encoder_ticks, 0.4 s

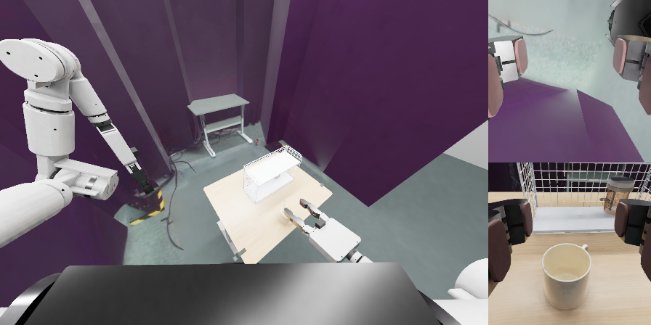R joints 51 -71 -81 -104 115 31 -106, 419 -295 179, 84 45 -31, 47 -88 0, 101. L joints -150 -74 113 -106 -71 150 -22, 435 433 364, -9 -2 -100, -69 -72 8, 102. Torso joints 265. Base. Camera 59 -2 872, 71 -2 -70, -1 -100 2
2629,1238,1126,862,3353,2397,841,101,341,1204,3334,846,1240,3750,1799,102,265,0,0,2048

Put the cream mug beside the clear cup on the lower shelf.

2633,1227,1133,896,3362,2424,799,101,341,1204,3334,846,1240,3750,1799,102,265,0,0,2048
